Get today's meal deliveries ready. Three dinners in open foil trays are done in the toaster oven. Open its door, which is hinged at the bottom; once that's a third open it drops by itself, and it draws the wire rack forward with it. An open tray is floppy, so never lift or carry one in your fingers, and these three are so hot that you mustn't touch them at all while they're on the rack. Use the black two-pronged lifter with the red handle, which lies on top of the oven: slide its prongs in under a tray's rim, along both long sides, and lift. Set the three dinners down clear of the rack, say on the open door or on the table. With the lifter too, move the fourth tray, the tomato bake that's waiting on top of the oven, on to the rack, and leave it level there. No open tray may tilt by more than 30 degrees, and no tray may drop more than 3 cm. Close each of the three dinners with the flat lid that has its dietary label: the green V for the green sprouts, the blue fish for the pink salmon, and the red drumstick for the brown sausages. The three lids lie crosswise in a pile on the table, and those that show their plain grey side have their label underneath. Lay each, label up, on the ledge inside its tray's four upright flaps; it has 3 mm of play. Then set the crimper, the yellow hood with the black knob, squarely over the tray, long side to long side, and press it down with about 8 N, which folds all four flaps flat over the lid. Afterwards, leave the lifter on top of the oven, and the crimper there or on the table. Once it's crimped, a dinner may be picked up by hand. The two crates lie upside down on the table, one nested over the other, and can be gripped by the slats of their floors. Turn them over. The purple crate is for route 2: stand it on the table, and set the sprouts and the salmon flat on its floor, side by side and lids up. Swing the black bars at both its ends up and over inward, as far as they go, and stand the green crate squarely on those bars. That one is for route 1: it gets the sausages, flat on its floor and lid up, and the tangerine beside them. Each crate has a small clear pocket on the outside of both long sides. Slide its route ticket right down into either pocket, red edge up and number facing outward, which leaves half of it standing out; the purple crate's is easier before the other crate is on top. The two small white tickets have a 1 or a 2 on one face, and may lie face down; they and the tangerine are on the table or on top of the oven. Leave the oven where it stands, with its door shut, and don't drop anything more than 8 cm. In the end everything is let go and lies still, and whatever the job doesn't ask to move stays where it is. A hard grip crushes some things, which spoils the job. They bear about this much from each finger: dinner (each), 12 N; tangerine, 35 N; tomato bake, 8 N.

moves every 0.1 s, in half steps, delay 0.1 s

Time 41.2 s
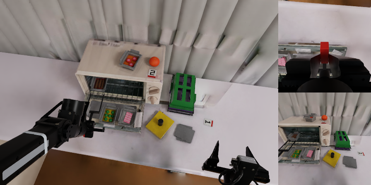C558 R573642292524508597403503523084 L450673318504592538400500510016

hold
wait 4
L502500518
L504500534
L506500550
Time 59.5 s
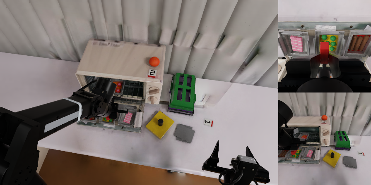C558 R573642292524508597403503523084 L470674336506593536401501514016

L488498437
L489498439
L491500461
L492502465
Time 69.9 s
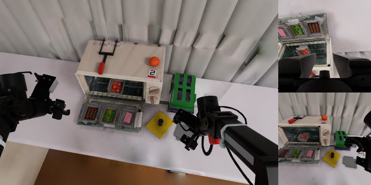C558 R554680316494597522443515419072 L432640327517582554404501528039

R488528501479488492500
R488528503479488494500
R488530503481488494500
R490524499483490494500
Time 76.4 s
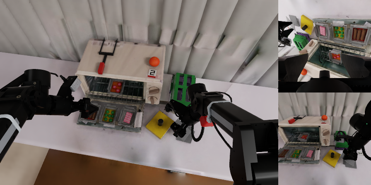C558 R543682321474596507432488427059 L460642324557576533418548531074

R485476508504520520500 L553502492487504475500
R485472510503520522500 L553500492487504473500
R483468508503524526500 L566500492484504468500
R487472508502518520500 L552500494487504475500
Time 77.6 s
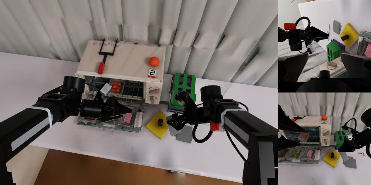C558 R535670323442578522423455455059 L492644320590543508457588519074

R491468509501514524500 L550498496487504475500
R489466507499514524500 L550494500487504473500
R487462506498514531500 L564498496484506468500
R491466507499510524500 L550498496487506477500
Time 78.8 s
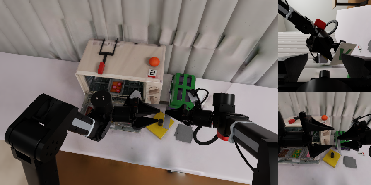C558 R528654323412536532457412481059 L519643317600500494500600499074

R494466499493502525500 L500504502
R494468499495502523500 L500502504
R496472497491502525500 L500502502
R496472498493500523500
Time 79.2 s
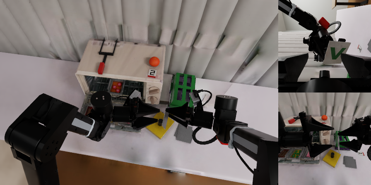C558 R527649322408522531474404489059 L519643317600500495500600499074

R498472498494500521500
R497476494492500521500
R497474494491498523500
R496474497492498521500
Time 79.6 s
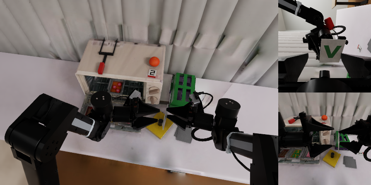C558 R526646320405510530488401497059 L519644317600500495500600499074

R498472496492500519500
R498478498497500512500
R498482500
R498488500
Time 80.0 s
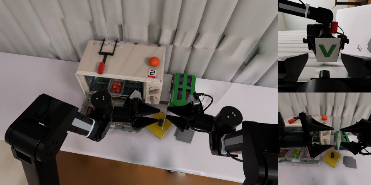C558 R526644320404502528499400502059 L519644317600500495500600499074

R500490502
R500492502
R498492502
R500494502
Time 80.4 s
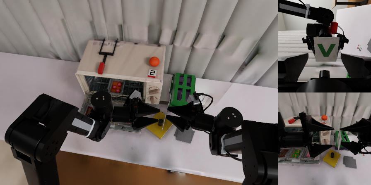C558 R526643319404501528499400502059 L519644317600500495500600499074

R500494502
R500496502
hold
hold
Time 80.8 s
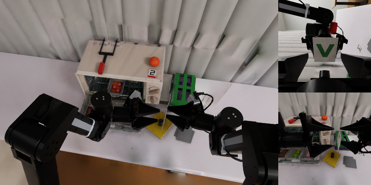C558 R526642320404501528499400501059 L519644317600500495500600499074

hold
hold
L510500499
L518500498
L520500498500498500500
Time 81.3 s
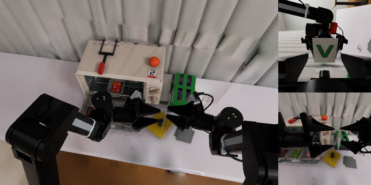C558 R526642320404501529499400501059 L520644317600500495500600499074

L514500500
L512500503
L512498503
L514498500
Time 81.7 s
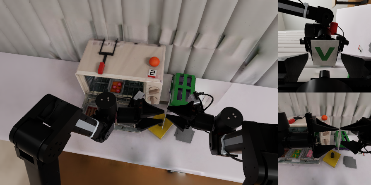C558 R526642320404501529499400501059 L523644317600500496500600499074

L514498500
L510500501
L504500502
hold
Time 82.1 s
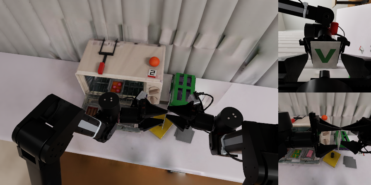C558 R526642320404501529499400501059 L525644317600500496500600499074

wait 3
L500500500500498500492
L500500500500498500492
L500500500500500498484
L500498500500500498486
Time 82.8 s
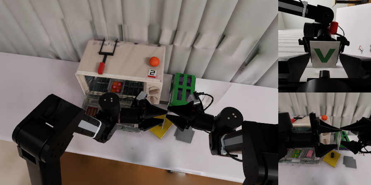C558 R526642320404501529499400501059 L525644317600500497499600498065

L498498500500500500492
L498498500500500500494
L498500500500500500494
L500500500500500500494
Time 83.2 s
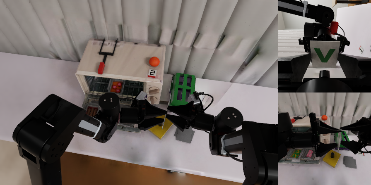C558 R526642320404501529499400501059 L525644317600500497500600498060

L500500500500500500504
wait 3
R500500500500500500514
R500500500500500500512
R500500500500500500508
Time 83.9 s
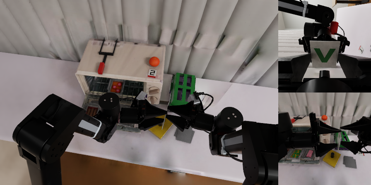C558 R526642320404501529499400501070 L525644317600500497500600498060

hold
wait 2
R524498497500502500500 L490504503503500506500
R546494495500506500500 L483508508504500514500
R540478515504520502500 L469518512507500527500
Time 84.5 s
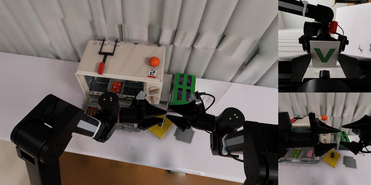C558 R528642320405501530499400500071 L524644318600502498498600499060

R518460536508530503500 L459526511508500535500
R505448556510540503500 L453534510509500541500
R501450562510542503500 L451538510509500543500
R500454564510544503500 L449538510509498543500
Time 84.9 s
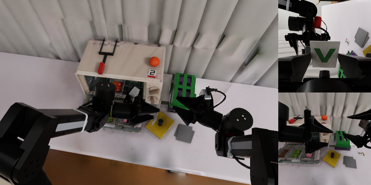C558 R532634326412497548500400494071 L517647321597523500477597504060

R500452564511544505500 L449538510509498543500
R500460570508544503500 L449534510511500543500
R501470576504544503500 L447532512511500543500
R503516560490524501500 L453526510508500537500
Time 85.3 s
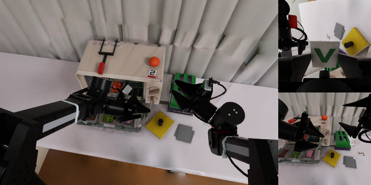C558 R530627339429492570499401488071 L507653324587548504452587509060

R507554539480506498500 L461522509506500532500
R507578527471494497500 L465520508508502529500
R502548514482494498500 L478512505504502520500
R504544503482496488500 L470516506505500524500
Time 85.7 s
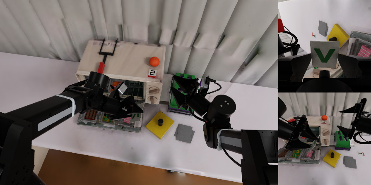C558 R531636347433502574498400501071 L499656326576564506436575512060

R508554499479496476500 L459520511508500533500
R513562494474500467500 L448524516511498541500
R513558490475502463500 L446524517511498541500
R515552488477504460500 L446524517509498541500
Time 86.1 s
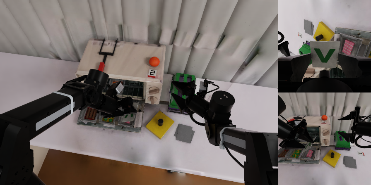C558 R532645346434522572484402515071 L492660329562578511421560515060

R517552488477504460500 L446522517509498541500
R518554486477502460500 L445524515509500543500
R518554484477500458500 L445526515507500543500
R518552482475496461500 L445526515507500543500
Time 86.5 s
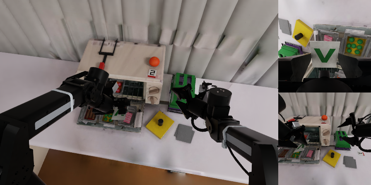C558 R535655344444547568461413529071 L482664332539590517408537517060

R520550480475494461500 L445524515509498543500
R521550475473490463500 L447526514509498541500
R521552473473488463500 L448530516509498539500
R523550471472486465500 L465542512505500528500
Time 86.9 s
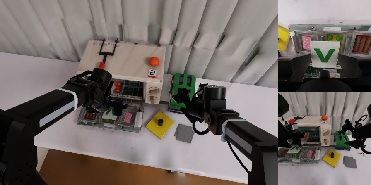C558 R539664340455569556440430539071 L472669335514596523402511517060

R522548469472484465500 L481552508504500516500
R524548467472482467500 L496534502503502506500
R524548465472480469500 L500510504
R524546465470480469500 L502498504
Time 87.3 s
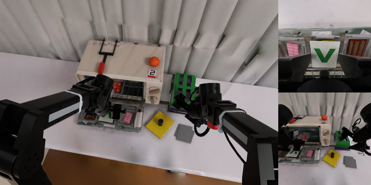C558 R543673335467586539423451542071 L468676336505597524401501517060

R522544467470480467500
R524544465470482467500
R524542467472482471500
R517528476481488480500
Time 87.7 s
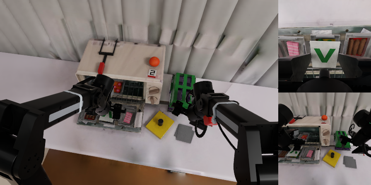C558 R547681329481596519411475538071 L468676336505597525402501517060

R514520480484490484500
R512518484486492484500
R512520482486492486500
R510516483486494488500
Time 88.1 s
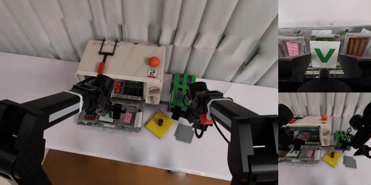C558 R549685326491599509406488533071 L468676336505597525402501518060

R509510487489496491500
R507510489491496491500
R509512489491496489500
R509512487491496489500
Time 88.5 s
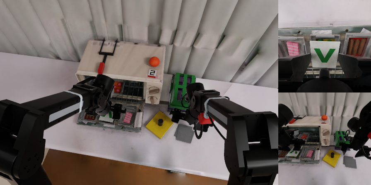C558 R551688325496600504405495530071 L468676336505597525402501518060

R507510489491496491500
R505506491493498495500
R503502496
R502500496
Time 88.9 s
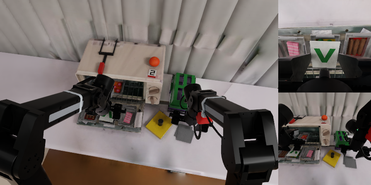C558 R552690323500600500404500528071 L468676336505597525402501518060

R502500496
R502500496
R502500496
hold
hold
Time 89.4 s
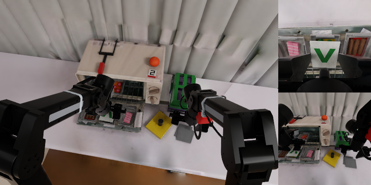C558 R552690323501600499404501528071 L468676336505597525402501518060

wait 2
L498502502500498500500
L498506502
L498508502502496498500
L498510502504494498500
L498508502
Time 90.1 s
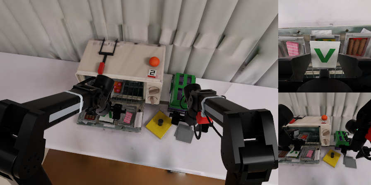C558 R552690323501600499404501528071 L468677336505597525402501517060

L498502502
hold
hold
hold
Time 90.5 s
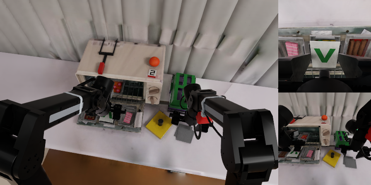C558 R552690323501600499404501528071 L468677336505596526401501516060

hold
hold
hold
L500500500500500500514
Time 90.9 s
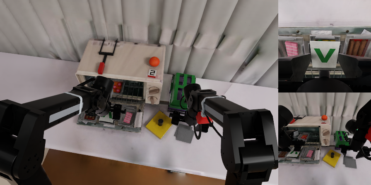C558 R552690323501600499404501528071 L468677336505596527401501515060

hold
L500500500500500500496
L500500500500500500491
L500500500500500500495
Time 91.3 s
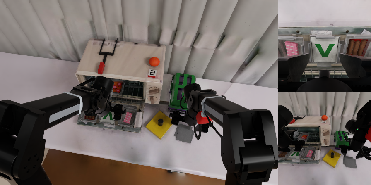C558 R552690323501600499404501528071 L468677336505596527401501515065

hold
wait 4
R500510498 L500488500
R502518498 L500480500
R502522498 L500476500
